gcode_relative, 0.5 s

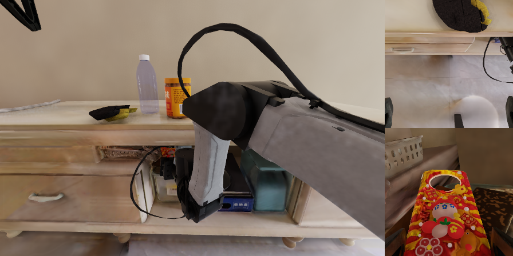R 524 83 -176, 93 37 -6, 36 -92 -16, 74. L 269 266 188, 47 2 -88, 1 -100 -2, 98. Camera 54 -6 105, 95 3 -32, 3 -100 -2

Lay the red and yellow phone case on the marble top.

T1 G91 G1 X-0.3 Y0.0 Z-0.1 A0.2 B0.2 C0.0 S55.0
